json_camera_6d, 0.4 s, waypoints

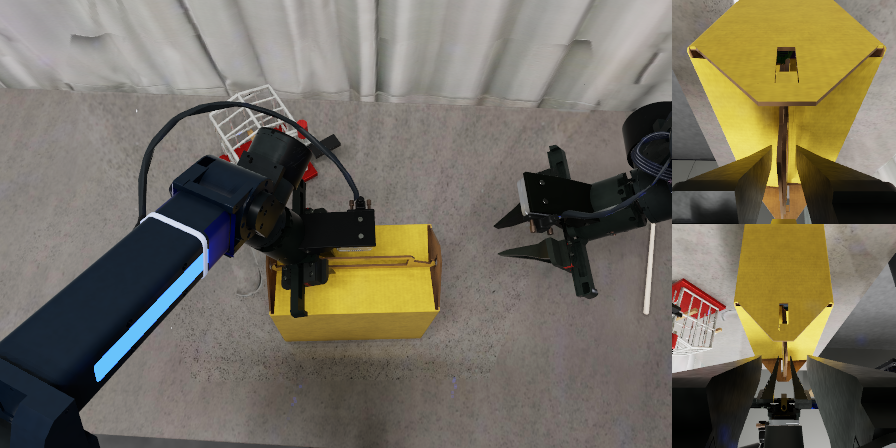R 203 17 623, -69 29 66, 2 92 -38, 33. L -12 51 689, 45 34 82, -1 -92 39, 21. Camera 873, -2 -39 -92
{"right": {"position": [0.203, 0.017, 0.623], "rotation": [0.724, 0.248, 0.643, 0.024, 0.923, -0.383], "gripper": 0.033}, "left": {"position": [-0.012, 0.051, 0.689], "rotation": [-0.893, 0.187, 0.408, -0.014, -0.920, 0.392], "gripper": 0.021}}

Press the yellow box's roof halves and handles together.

{"right": {"position": [0.203, 0.017, 0.623], "rotation": [0.725, 0.249, 0.643, 0.024, 0.923, -0.384], "gripper": 0.034}, "left": {"position": [-0.012, 0.050, 0.692], "rotation": [-0.896, 0.180, 0.407, -0.011, -0.923, 0.384], "gripper": 0.021}}
